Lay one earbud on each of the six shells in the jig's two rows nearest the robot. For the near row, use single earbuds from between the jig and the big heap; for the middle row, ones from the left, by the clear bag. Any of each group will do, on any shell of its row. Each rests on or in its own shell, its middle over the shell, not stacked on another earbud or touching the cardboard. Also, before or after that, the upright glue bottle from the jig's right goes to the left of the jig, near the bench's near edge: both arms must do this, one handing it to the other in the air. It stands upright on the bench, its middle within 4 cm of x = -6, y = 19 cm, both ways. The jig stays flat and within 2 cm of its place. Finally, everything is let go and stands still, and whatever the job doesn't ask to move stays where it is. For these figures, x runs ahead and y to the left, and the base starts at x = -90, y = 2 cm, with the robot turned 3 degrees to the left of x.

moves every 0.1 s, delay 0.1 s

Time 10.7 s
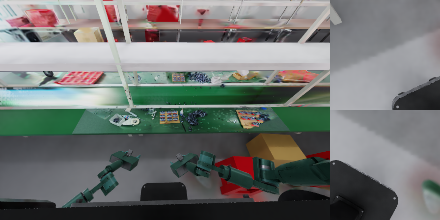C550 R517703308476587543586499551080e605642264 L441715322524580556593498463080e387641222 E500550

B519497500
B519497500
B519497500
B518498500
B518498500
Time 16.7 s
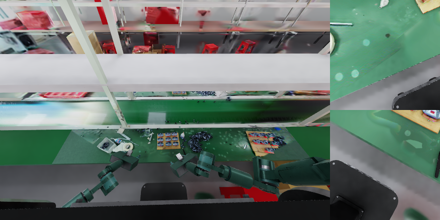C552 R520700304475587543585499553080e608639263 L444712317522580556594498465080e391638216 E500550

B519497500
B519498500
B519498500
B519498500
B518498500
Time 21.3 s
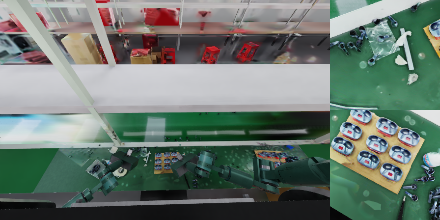C550 R516702308475587543586499551080e604641265 L440715323524580556593498463080e385640222 E500550

R500520496498488498500e509497510
R501527495497484498500e513496515
R504532496496481498500e515494518
R508534500495481499500e517492521
R513533505495483500500e518490523
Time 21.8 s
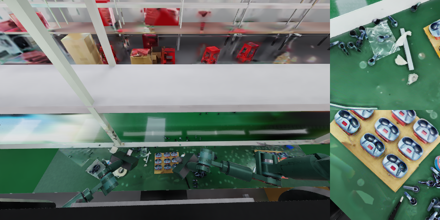C550 R517715306468590530568500573080e610639272 L440715323524580556593498463080e385640222 E500550

R518530512497486501500e519489523
R521525521499489502500e520488522
R525521530501492503500e519487521
R527515537503495503500e519487519
R528510539503498502500e516488516
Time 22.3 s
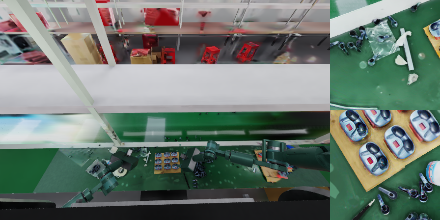C550 R527730316459589520549503587080e620633283 L440715323524580556593498463080e385640222 E500550

R525505537504500502500e513489514
R521503531504501502500e511491510
R513501519e506495506
R505500507e502498502
hold
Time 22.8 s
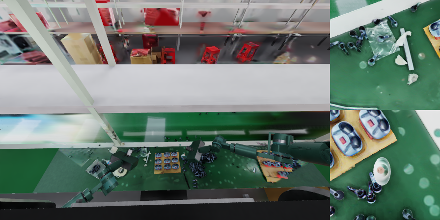C550 R538732331457587524548499588080e625629289 L440714323524580556593498463080e385640222 E500550

hold
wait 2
L505500499500502499500e499500501
L517501499501506498500e497501505
L531501497503511496500e495502509
L543501493504515494500e493502512
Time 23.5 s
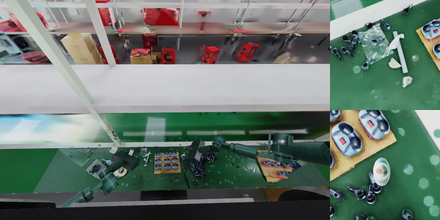C550 R538732331457587524548500588080e625629289 L445714322529578555590497457080e384641224 E500550

L552501488505518492500e492502516
L555502482505521492500e491503519
L553503476505522491500e489502522
L548504471505522491500e488502524
L539506468505522491500e488501524
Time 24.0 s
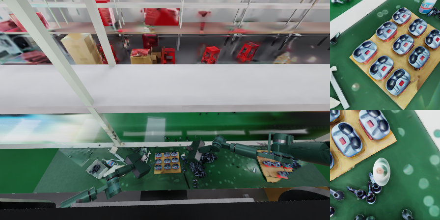C550 R538732331457587524548500588080e625629289 L474716313560566545567490426080e380642234 E500550

L529508466505520491500e488500524
L517510469505517492500e488499524
L508509473506516493500e488498524
L497510479505514494500e488497524
L491510486503510494500e489497523
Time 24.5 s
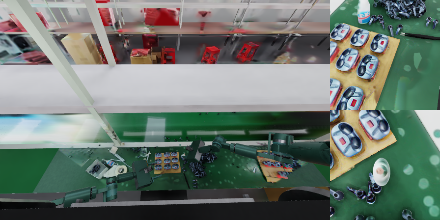C550 R538732331457587524548500588080e625629289 L485720297582551527535492407080e373642246 E500550

L486509492505508495500e491497519
L484507496505506496500e492497515
L485505499504504498500e493497512
L488503502503503499500e495498509
L492502502e498499505
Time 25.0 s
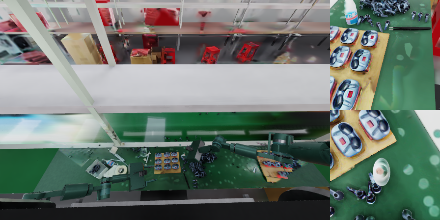C550 R538732331457587524548500588080e625629289 L478725293588543520523497403080e369640254 E500550

L497500501e499499502
hold
hold
hold
hold
R499502499501500500460 L500500500500500499460
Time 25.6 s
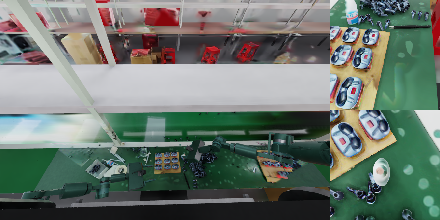C550 R538732331457587524548500588080e625629289 L476725294588543519522498402080e368640256 E500550

R499504499501501500460 L500500500500500499460
R498505500500501500460 L501500500500500500460
R499505500500500500469 L500500500500500500468
R499503499500500500480 L500500500500500500479
R498503499500500500491 L500500500500500500491
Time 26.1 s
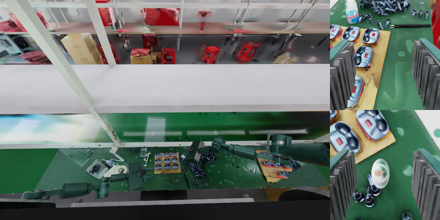C550 R537734331457587525549499587034e624630288 L476725294588543519522498402034e368640256 E500550

R498504500
R499504500
R499504499
R498504499500501500500
R498504499
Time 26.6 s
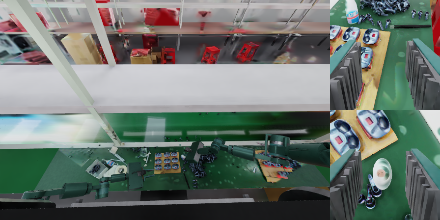C550 R537737331457587525549499587028e622630288 L476725294588543519522498402028e368640256 E500550

R498503500
R499503499
hold
hold
hold
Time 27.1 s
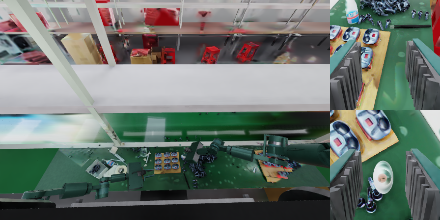C550 R536738331457587526550499587028e620631288 L476725294588543519522498402028e368640256 E500550

hold
R499506500500502500500 L500500500500500500513
R498512500 L500500500500500500513
R498510499499502500500 L500499500500500500506
R499509500
R499511499
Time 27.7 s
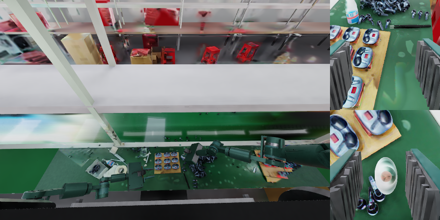C550 R536742331458587526552499586028e617632287 L476725294588543519522498402041e368640256 E500550

R499510500
R499509500
R499506500
R499501500500500500495
R500499500500500500495
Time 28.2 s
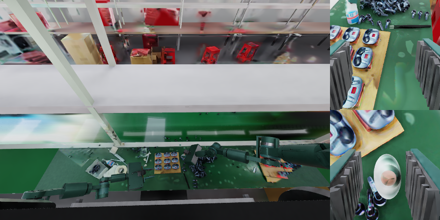C550 R536747330458587526552499585027e614633287 L476725294588543519522498402041e368640256 E500550

R501500500500500500492
R500500500500500500492
R500500500500500500492
R500500500500500500492
R500500500500500500493
